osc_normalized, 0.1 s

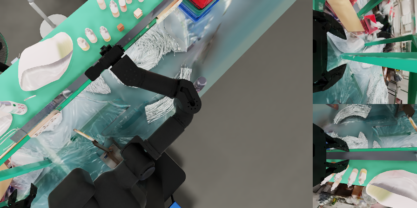R 462 -457 588, 49 -9 -87, 87 0 49, 36. L 388 436 234, 75 -33 -57, -40 -92 0, 95. Camera 21 -350 1468, 12 -11 -99, -71 -71 0

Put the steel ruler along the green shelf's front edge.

[0.022, -0.008, -0.010, 0.001, -0.010, 0.003, 1.00, 0.000, 0.000, 0.000, 0.000, 0.000, 0.000, -1.00]
